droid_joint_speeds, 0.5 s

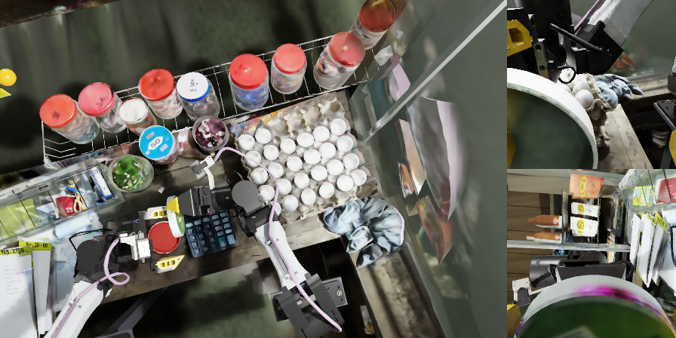R joints 16 101 53 45 -68 89, 353 -48 247, 9 100 -1, -1 -1 -100, 91. L joints -30 100 51 48 65 0, 283 -29 250, -9 -100 0, -100 9 0, 94. Camera 350 -231 1235, 4 -1 -100, -24 -97 0

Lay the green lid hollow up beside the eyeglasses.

[0.01, 0.00, 0.00, 0.00, -0.01, 0.00, 0.46, 0.00, 0.00, 0.00, 0.00, 0.00, 0.00, 0.44]
